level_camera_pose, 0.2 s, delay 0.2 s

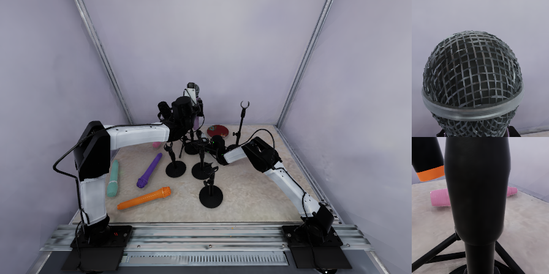R -85 606 656, -87 5 49, 49 0 87, 14. L -55 308 641, 12 -8 99, 99 1 -12, 40. Camera 662, 0 65 76, 100 0 0
R479652414413505549549500587014 L486577410512492599599501488040

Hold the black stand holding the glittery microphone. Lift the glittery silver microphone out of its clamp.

R479651414413505548548500588000 L486563410512490599599500488000
